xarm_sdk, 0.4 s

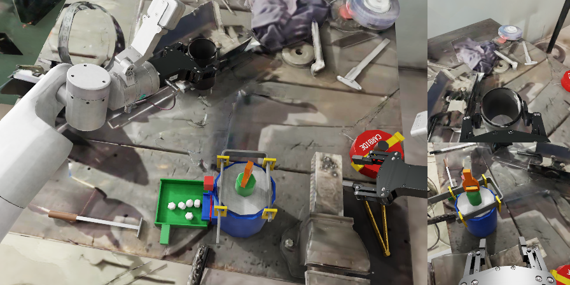R 463 -115 272, 25 78 -57, 95 -31 0, 48. L 641 189 307, 75 -51 -42, -56 -83 0, 56. Camera 169 87 879, 46 7 -89, 16 -99 0
right.set_servo_cartesian([463.0, -115.2, 272.2, -179.9, -55.3, 72.1])
right.set_gripper_position(580)
left.set_servo_cartesian([640.8, 189.0, 307.2, 179.8, -65.2, -33.6])
left.set_gripper_position(678)

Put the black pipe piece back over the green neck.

right.set_servo_cartesian([462.9, -115.2, 272.1, -179.7, -55.3, 72.1])
right.set_gripper_position(583)
left.set_servo_cartesian([587.0, 155.4, 328.5, 179.8, -65.6, -39.1])
left.set_gripper_position(179)
